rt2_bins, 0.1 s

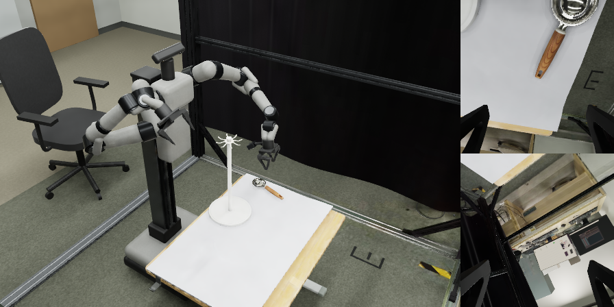R 278 -267 558, 76 0 -65, 36 84 42, 89. L 408 214 187, 17 -8 -98, -11 99 -10, 89. Camera 1169 -1289 1393, -45 69 -56, 83 55 0

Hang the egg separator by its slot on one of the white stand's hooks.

0 128 128 128 128 128 128 2 131 130 114 131 125 122 3
